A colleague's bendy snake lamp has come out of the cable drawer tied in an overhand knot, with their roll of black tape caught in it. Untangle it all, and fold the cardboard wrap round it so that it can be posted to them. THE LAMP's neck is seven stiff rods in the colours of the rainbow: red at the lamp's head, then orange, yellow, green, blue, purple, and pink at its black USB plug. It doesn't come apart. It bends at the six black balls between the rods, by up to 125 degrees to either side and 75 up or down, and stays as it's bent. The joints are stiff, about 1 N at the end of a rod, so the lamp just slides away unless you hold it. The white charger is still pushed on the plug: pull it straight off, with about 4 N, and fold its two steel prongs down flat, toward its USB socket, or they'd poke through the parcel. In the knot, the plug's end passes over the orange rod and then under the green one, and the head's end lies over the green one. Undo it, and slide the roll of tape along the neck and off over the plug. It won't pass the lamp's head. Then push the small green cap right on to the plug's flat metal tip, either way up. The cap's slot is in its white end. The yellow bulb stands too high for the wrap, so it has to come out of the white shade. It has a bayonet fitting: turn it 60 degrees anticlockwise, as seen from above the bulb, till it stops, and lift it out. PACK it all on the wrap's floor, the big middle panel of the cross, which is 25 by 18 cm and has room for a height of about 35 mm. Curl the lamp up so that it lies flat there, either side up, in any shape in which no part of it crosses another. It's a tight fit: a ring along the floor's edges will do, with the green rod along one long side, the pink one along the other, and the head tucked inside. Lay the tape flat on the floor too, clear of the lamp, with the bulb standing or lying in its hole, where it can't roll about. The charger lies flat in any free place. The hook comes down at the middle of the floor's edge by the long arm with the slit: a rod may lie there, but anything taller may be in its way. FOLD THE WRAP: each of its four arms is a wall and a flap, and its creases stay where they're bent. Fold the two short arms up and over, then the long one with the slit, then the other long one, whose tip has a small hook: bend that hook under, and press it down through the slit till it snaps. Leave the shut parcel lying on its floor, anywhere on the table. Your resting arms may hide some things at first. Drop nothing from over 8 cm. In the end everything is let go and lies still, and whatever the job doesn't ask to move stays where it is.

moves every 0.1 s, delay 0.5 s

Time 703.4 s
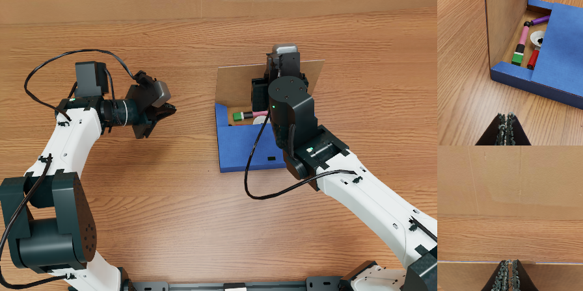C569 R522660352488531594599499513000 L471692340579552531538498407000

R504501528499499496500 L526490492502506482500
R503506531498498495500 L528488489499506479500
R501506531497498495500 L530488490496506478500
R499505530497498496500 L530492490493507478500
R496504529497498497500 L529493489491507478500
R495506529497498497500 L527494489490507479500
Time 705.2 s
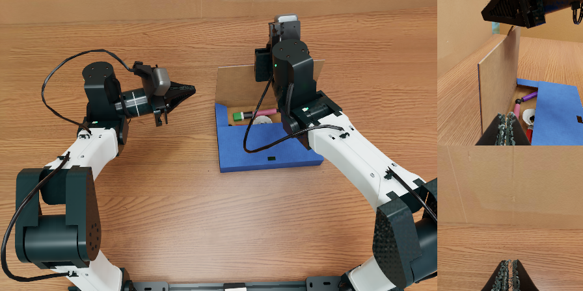C569 R524664370489534593599498513000 L485676345594510531531501405000

R499524486503500495500 L507523494493502500500
R499525486504500495500 L507523494493502500500
R500522489501501495500 L506521495493502500500
R500519492498501495500 L506519496494502500500
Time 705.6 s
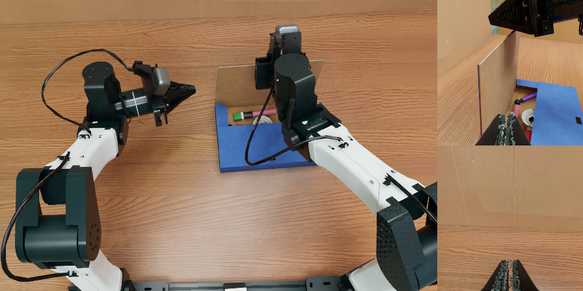C569 R524665367488528595599499513000 L485676345595510531531500405000

R499517494498501495500 L506519496494502500500
R499517494498501496500 L506519496494502500500
R499510498499501498500 L501511503496499500500
R500504502499501500500 L497503510499497501500
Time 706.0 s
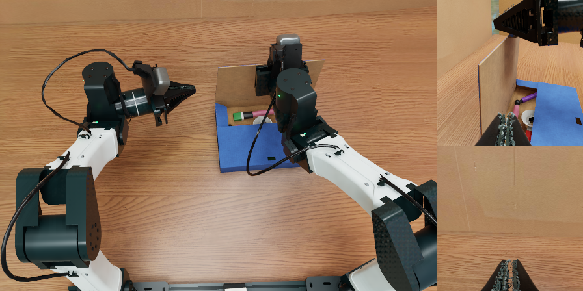C569 R524667365487520597599499513000 L485676345595510531531500405000

R500504502 L498503510499497501500
R499504502 L500504508
R497506500 L500507505498498501500
R497507500 L500508505497498501500
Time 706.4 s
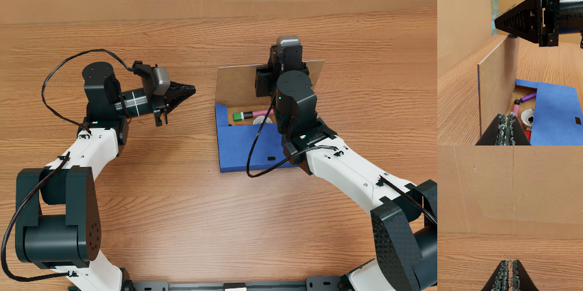C569 R525667365488519597599499513000 L485676345595510531531500405000

R497507500 L500508504
R497507500 L500507505
R497507500 L500507504
R497507500 L500506504
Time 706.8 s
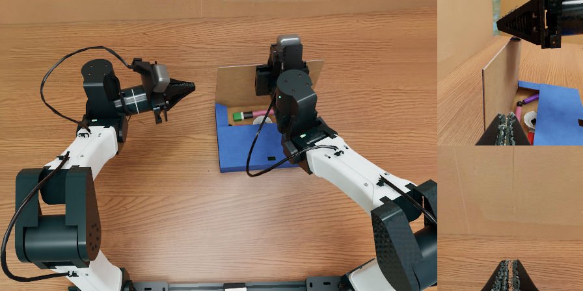C569 R524666366488518598599499513000 L485675346594510532532500405000

R498507500 L500507504
R499505500 L500507504
R500503500 L500506504
R501502500 L500506504
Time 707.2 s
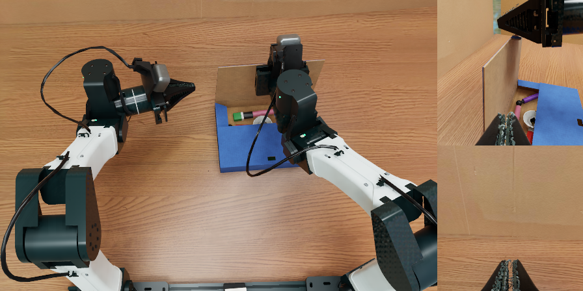C569 R524666366488518598599499513000 L485675346594510532532499405000

R501502500 L500506504
R501502500 L500506504
R500502500 L500506504
R500502500 L501506504
